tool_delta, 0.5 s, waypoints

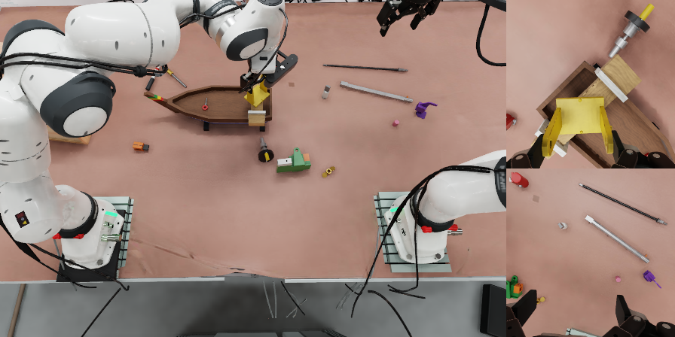R 396 644 666, 1 100 -1, 97 0 26, 88. L 12 836 637, -6 100 6, -69 0 -72, 73. Camera 1027, 0 93 37, 100 0 0

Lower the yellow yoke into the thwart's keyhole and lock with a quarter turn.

R500500500500500500501 L500500500492502423460
